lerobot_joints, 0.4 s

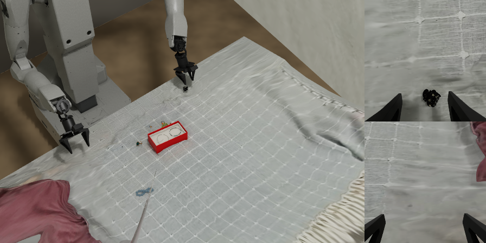R joints 5 -11 -1 104 0 -48 1, 596 -301 121, 77 -9 -63, 2 -99 17, 89. L joints 53 74 -90 -101 102 22 -29, 527 414 85, 46 0 -89, 1 -100 0, 51. Torso joints -476. Base. Camera 1934 -731 1817, -52 41 -75, 62 79 0
{"right_j1.pos": 4.9, "right_j2.pos": -10.5, "right_j3.pos": -0.7, "right_j4.pos": 103.7, "right_j5.pos": -0.1, "right_j6.pos": -48.3, "right_j7.pos": 0.9, "right_grip.pos": 99, "left_j1.pos": 52.6, "left_j2.pos": 73.7, "left_j3.pos": -90.1, "left_j4.pos": -100.7, "left_j5.pos": 102.3, "left_j6.pos": 22.1, "left_j7.pos": -29.5, "left_grip.pos": 57, "t1.pos": -475.9, "forward.pos": 0.0, "left.pos": 0.0, "turn_left.pos": 0.0}

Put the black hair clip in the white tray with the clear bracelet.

{"right_j1.pos": 4.9, "right_j2.pos": -10.5, "right_j3.pos": -0.7, "right_j4.pos": 103.7, "right_j5.pos": -0.1, "right_j6.pos": -48.3, "right_j7.pos": 0.9, "right_grip.pos": 99, "left_j1.pos": 50.7, "left_j2.pos": 73.2, "left_j3.pos": -89.3, "left_j4.pos": -99.9, "left_j5.pos": 101.7, "left_j6.pos": 21.9, "left_j7.pos": -29.0, "left_grip.pos": 58, "t1.pos": -475.9, "forward.pos": -0.1, "left.pos": 0.1, "turn_left.pos": 0.0}
